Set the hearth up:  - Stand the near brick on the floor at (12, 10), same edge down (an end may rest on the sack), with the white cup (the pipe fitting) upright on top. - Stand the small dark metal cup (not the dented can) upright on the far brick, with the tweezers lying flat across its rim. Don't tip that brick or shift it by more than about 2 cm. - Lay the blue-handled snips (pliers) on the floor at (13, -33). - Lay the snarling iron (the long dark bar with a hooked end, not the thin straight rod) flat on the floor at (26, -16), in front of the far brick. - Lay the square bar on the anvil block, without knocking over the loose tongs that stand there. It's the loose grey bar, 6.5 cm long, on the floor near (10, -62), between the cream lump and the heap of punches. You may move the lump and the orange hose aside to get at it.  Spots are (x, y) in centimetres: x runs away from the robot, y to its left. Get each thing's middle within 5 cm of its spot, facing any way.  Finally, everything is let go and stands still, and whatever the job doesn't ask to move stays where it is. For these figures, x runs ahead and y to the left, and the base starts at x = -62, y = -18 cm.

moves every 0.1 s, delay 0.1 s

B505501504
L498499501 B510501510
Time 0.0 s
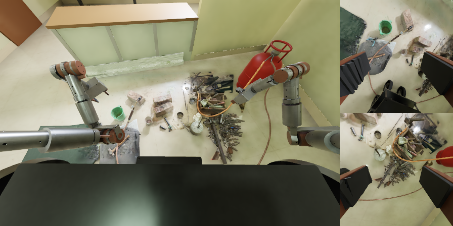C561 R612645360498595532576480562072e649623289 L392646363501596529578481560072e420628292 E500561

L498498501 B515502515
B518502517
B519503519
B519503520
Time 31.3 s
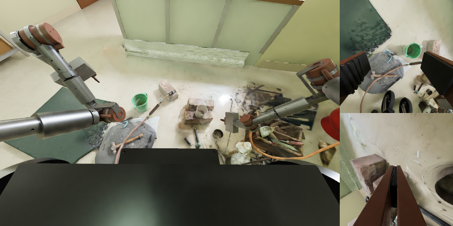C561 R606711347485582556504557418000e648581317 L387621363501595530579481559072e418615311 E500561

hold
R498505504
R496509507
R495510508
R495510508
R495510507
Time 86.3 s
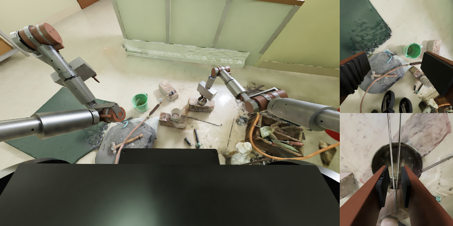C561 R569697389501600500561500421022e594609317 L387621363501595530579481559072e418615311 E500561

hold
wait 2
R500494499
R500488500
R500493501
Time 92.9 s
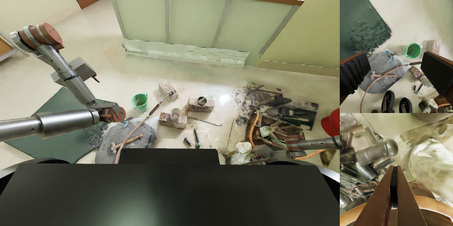C561 R657720276505599510430497571000e684575274 L387621363501595530579481559072e418615311 E500561

R498513507
R499507504
R497504505
R495506508
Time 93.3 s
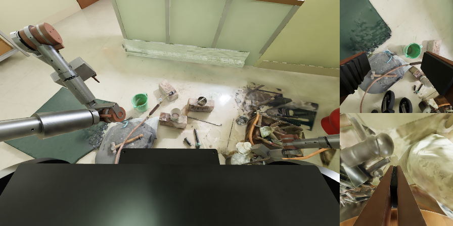C561 R657723278505599510430497571000e683579275 L387621363501595530579481559072e418615311 E500561

R492505510
R490502510
R494500506
R495500505
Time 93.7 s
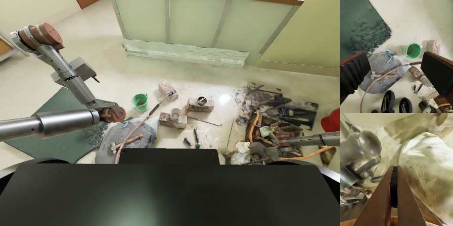C561 R653724282504599510430496571000e682580277 L387621363501595530579481559072e418615311 E500561

R493500506
R491500507
R491500507
R491500507
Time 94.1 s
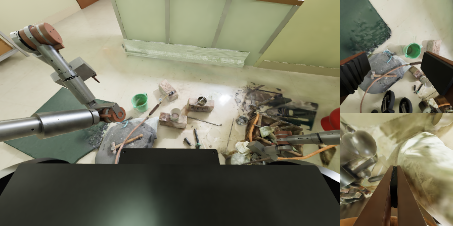C561 R651724284506599509430498571000e681581279 L387621363501595530579481558072e418615311 E500561

R491500507
R491501506
R491501506
R491500506
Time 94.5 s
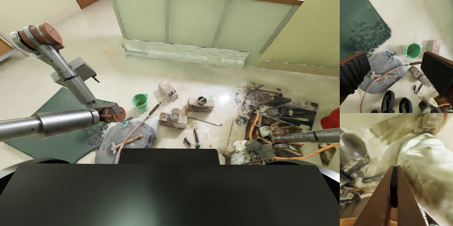C561 R649725286506599509430498572000e680582280 L387621363501595530579481559072e418615311 E500561

R491500507
R491500507
R491500506
R491500506
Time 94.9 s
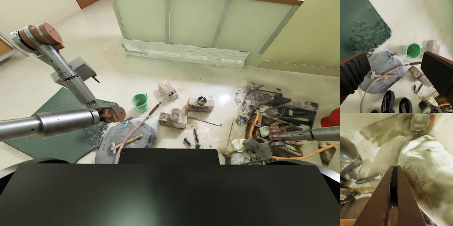C561 R645725289506599509430498572000e678584282 L387621363501595530579481559072e418615311 E500561

R491500507
R491500507
R490500506
R496499502
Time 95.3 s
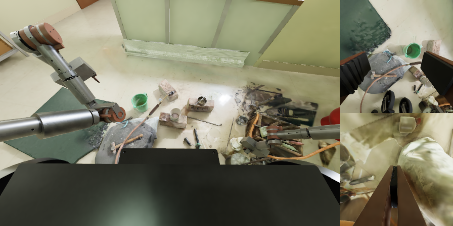C561 R641724291506599509430498572000e677584283 L387621363501595530579481559072e418615311 E500561

R502499498
R508499494
R510499492
R507500495
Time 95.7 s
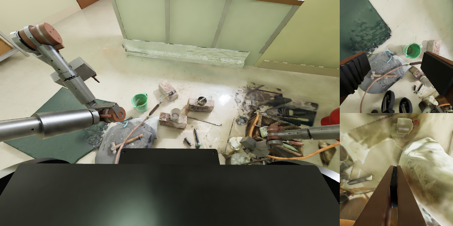C561 R642724290505599510430496571000e678584283 L387621363501595530579481559072e418615311 E500561

R506500495
R508499494
R508500495
R506500495
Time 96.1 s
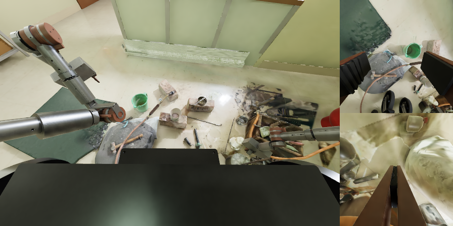C561 R645724288505599510430496571000e679583281 L387621363501595530579481559072e418615311 E500561

R506500495
R506500495
R505500496
R505500496
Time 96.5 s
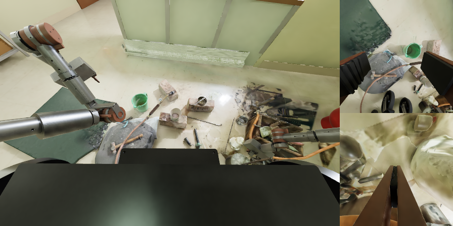C561 R647724286505599510430496571000e680582280 L387621363501595530579481559072e418615311 E500561

R505499496
R504499496
R504500497
R504500498
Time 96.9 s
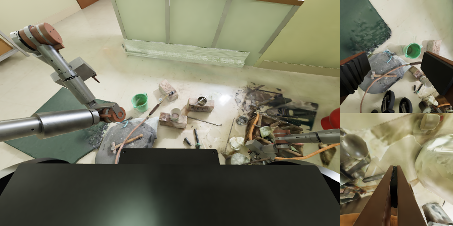C561 R649723285505599510430496571000e681581279 L387621363501595530579481559072e418615311 E500561

R503500498
R502500498
R502500498
R502500499
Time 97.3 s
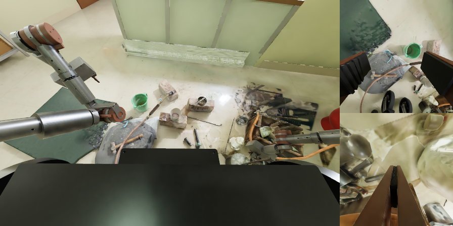C561 R650723284505599510430496571000e681581279 L387621363501595530579481559072e418615311 E500561

R502500499
R502500498
R502500498
R502500498
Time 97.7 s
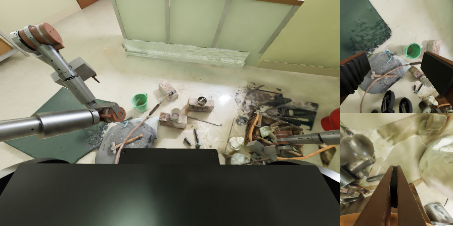C561 R651723283505599510430496571000e681580278 L387621363501595530579481559072e418615311 E500561

R502500499
R502500499
R502500498
R502500498
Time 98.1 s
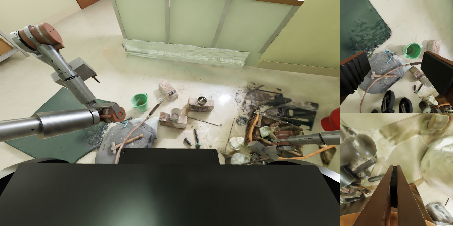C561 R652723283505599510430496571000e681580278 L387621363501595530579481559072e418615311 E500561

R502500499
R502500499
hold
hold
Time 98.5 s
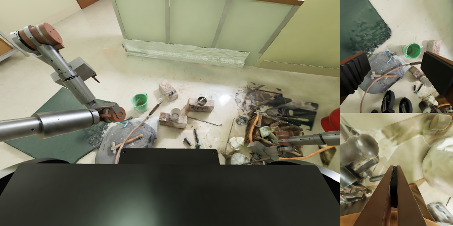C561 R652723282505599510430496571000e682580277 L387621363501595530579481559072e418615311 E500561

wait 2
R503502503502498499500
R507504506503497497500
R507504507503498496500
R506503507503498497500
R507503507502497497500
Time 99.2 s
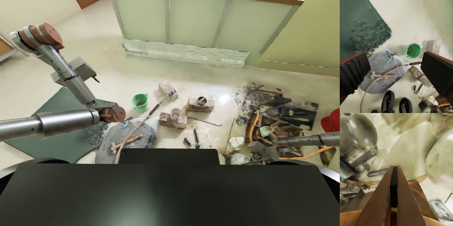C561 R655724285508599514427496569000e681581277 L387621363501595530579481559072e418615311 E500561

R507504507502497496500
R506504508503497497500
R506504508503498497500
R507504507503498496500
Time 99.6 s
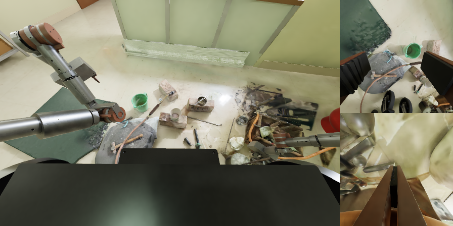C561 R658726287512598518424498565000e681584277 L387621363501595530579481559072e418615311 E500561

R507504507503497496500
R506505506502497497500
R505506506502498497500
R504506504
